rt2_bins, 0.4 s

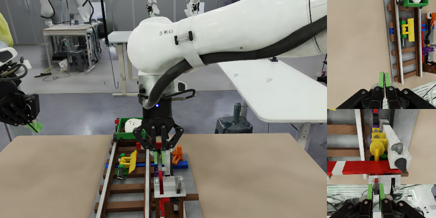R 402 -16 170, -27 -2 -96, 7 -100 1, 8. L 450 314 239, 21 -40 -89, -1 -91 41, 0. Camera -108 -34 557, 90 1 -43, 1 -100 -1

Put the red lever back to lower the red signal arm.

0 127 128 129 129 123 129 194 128 128 128 128 128 128 255
